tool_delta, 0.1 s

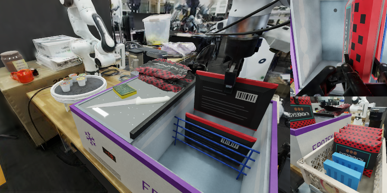R 285 213 429, 13 99 10, -60 16 -78, 37. Camera 553, -1 50 87, 100 1 0

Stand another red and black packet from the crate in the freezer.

R497500530500497502464
